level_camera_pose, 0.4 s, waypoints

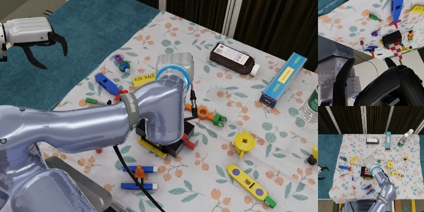R 17 621 475, -33 94 -2, 1 2 100, 27, tips -36 70 128, -36 119 135, -33 84 80, -50 84 71, -68 90 65. L -282 657 611, 54 67 -51, 81 -25 53, 55, tips 47 53 130, 50 127 138, 39 83 80, 54 84 68, 70 91 59. Camera 822, 0 82 57, 100 0 0
R504655369467594498501502600027t500500500i500500500m500500500r500500500l500500500 L429664403554567449581475553055t500500500i500500500m500500500r500500500l500500500

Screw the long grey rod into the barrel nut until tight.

R504655369467594490474501596029i500499500 L429664403554567449581475553060
